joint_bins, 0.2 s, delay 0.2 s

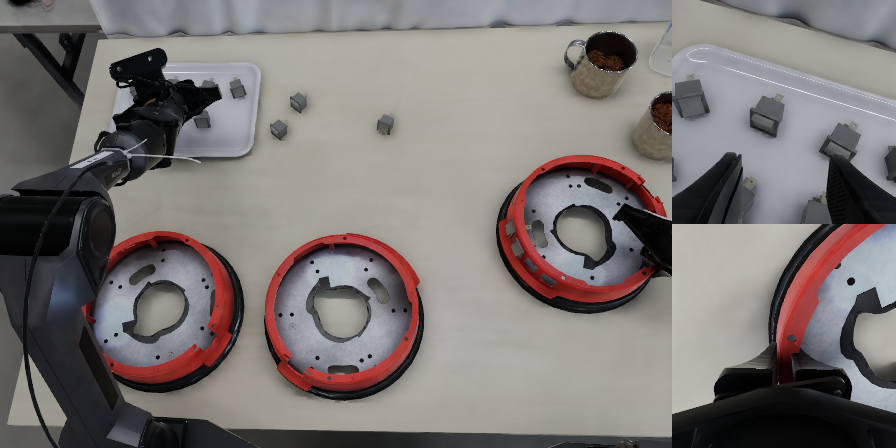R joints -16 103 -53 0 45 23, 282 -377 56, -3 -1 -100, 62 78 -3, 9. L joints 0 120 -70 -73 -13 59, 533 349 92, 73 23 -64, 33 -94 3, 43. Camera 0 1 853, 38 8 -92, 6 -100 -7

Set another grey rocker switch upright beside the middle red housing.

128 128 128 128 128 128 0 133 129 131 125 124 130 113
